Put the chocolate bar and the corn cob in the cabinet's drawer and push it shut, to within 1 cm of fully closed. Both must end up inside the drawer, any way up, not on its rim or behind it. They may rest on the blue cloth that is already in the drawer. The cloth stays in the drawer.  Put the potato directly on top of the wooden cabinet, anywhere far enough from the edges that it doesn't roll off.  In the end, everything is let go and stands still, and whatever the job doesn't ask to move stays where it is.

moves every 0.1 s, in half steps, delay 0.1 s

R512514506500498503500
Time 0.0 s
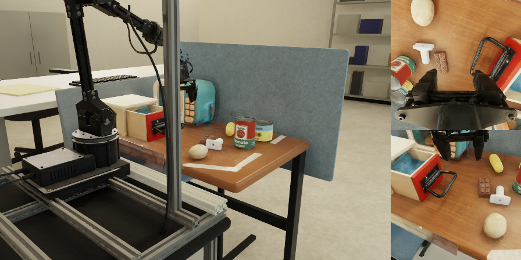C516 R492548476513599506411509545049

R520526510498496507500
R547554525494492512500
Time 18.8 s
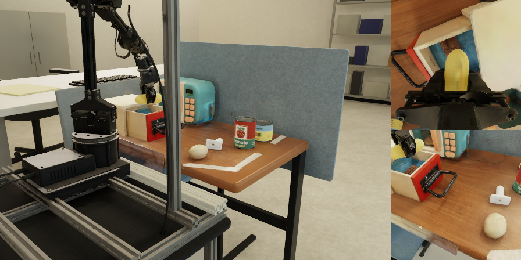C516 R463553500504598519451485586028

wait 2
R503516498498502501500
R504528502498502504500
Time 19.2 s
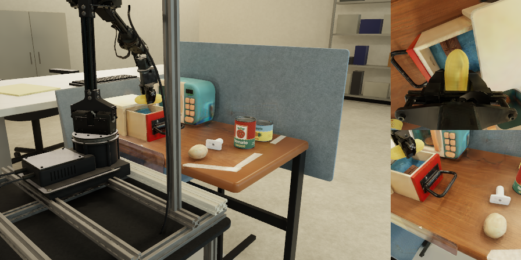C516 R463553500504598520451485586028

R503538500
R500548500
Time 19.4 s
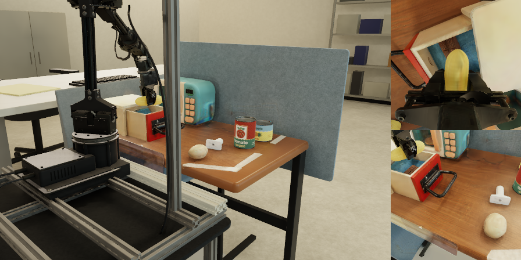C516 R463555501504598520451484586028

R500540497498482501500
R500530497502460499500
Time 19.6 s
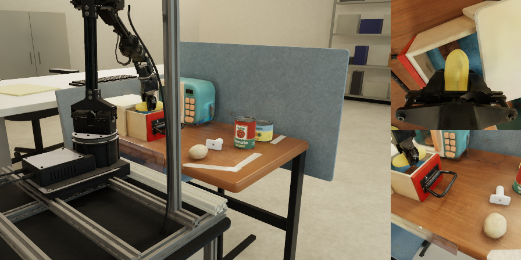C516 R463560501503598520448485584028

R502520496502466499500
R502516496502476499500
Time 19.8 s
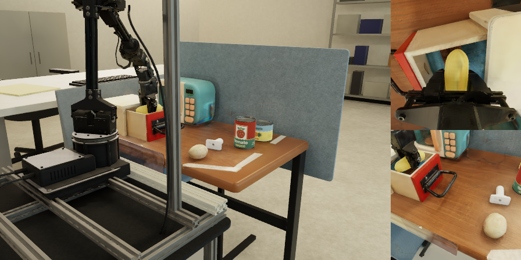C516 R463562501501598521436484575028

R502510496500488500514
R503504498498500501510
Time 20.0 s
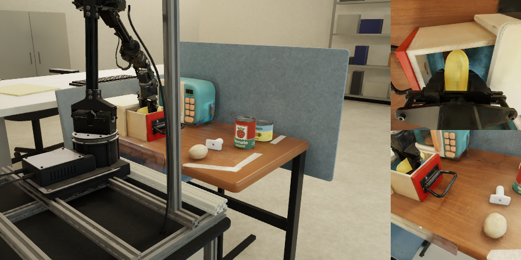C516 R463563501500597522430484570030

R503504498498502501505
R502504496
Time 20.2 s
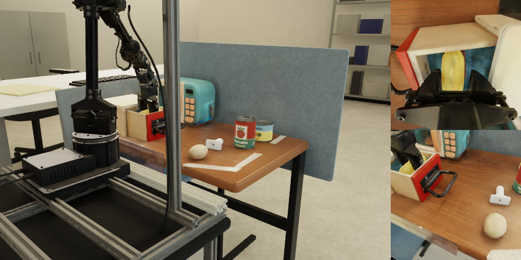C516 R463563501500598522430484569038

R503504498
R503504498
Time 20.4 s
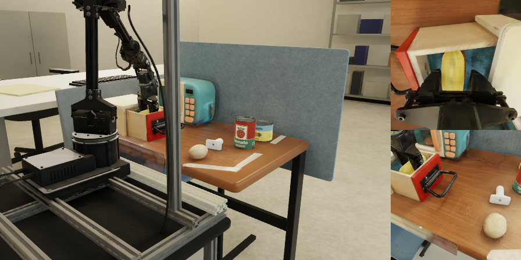C516 R463563501500598522430485569038

hold
hold
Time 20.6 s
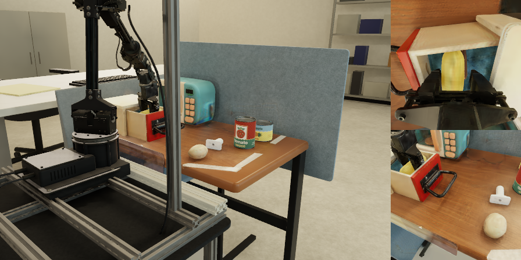C516 R463564501500598522430485570038

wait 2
R499484498
R499468498
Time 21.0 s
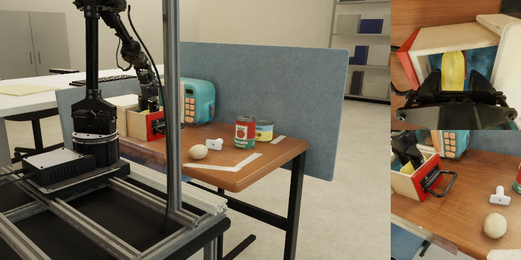C516 R463564501500598522430485570038

R510446493
R521428484500498500500
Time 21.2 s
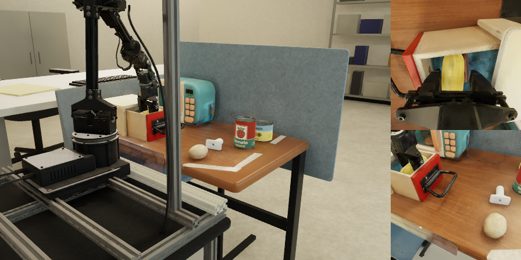C516 R463563499499598518430486570038

R555446463499500498494
R582476439494500499494
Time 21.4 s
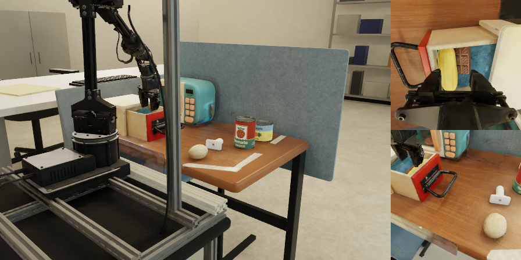C516 R466557497499599517429487569036

R594494425490502500488
R594500422489504499488
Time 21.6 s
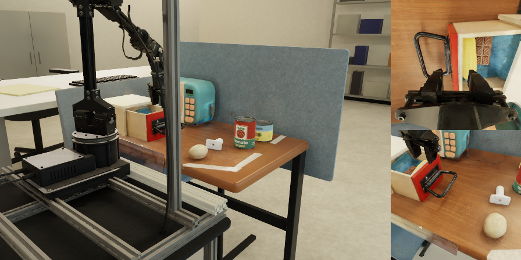C516 R476555491500599515428489568030

R573536434487504500488
R555568447484504499488
